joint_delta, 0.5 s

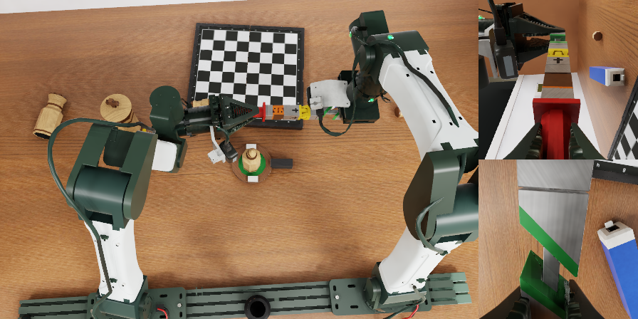R joints 5 109 90 -67 -4 -85, 368 -205 129, 7 8 -99, 100 0 7, 24. L joints -15 123 50 68 69 98, 375 -10 135, 11 -99 -3, 6 3 -100, 20. Camera 8 26 895, 33 0 -94, -5 -100 -1

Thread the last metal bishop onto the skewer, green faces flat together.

R521511517499485520476 L500500500503500500480
